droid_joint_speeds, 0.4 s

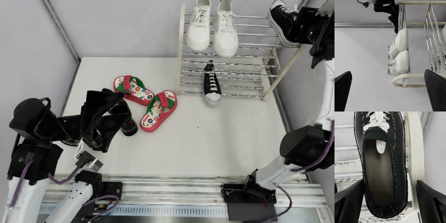R joints -19 97 111 -29 -11 -2, 484 -439 421, 96 -13 -24, -14 -99 -1, 62. L joints -12 35 58 -24 70 90, 138 135 439, 14 -99 2, 0 -3 -100, 86. Camera -119 15 861, 51 1 -86, 2 -100 -1

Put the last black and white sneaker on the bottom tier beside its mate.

[0.00, 0.00, 0.00, 0.00, 0.00, 0.00, 0.29, 0.00, 0.00, 0.00, 0.00, 0.00, 0.00, 0.00]
